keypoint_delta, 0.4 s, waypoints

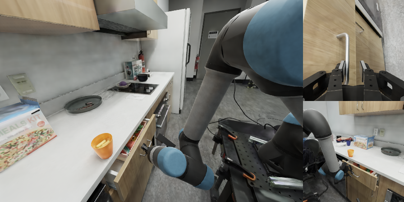R -37 502 385, -30 70 65, 77 58 -27, 26. Camera 588, -2 45 89, 100 5 0

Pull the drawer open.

R581494472520519492518506493
